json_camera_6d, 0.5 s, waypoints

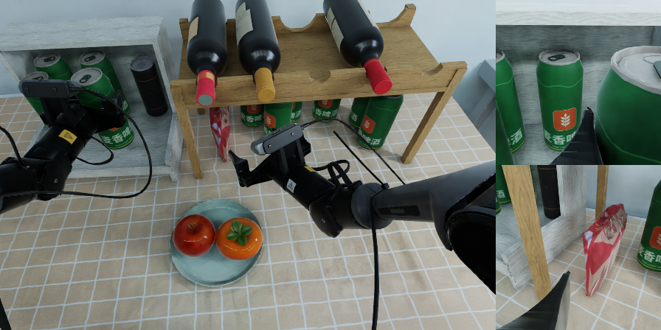R 16 -39 621, -52 -48 71, 84 -45 31, 98. L -283 -131 602, 9 -68 73, 100 4 -9, 65. Camera 595, -3 -62 -79
{"right": {"position": [0.016, -0.039, 0.621], "rotation": [-0.167, -0.756, -0.632, 0.838, -0.446, 0.313], "gripper": 0.098}, "left": {"position": [-0.283, -0.131, 0.602], "rotation": [-0.030, -0.733, -0.680, 0.995, 0.041, -0.088], "gripper": 0.065}}

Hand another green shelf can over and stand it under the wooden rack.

{"right": {"position": [-0.008, -0.020, 0.595], "rotation": [-0.208, -0.746, -0.632, 0.730, -0.548, 0.407], "gripper": 0.099}, "left": {"position": [-0.224, -0.118, 0.534], "rotation": [-0.028, -0.655, -0.755, 0.951, 0.215, -0.222], "gripper": 0.050}}
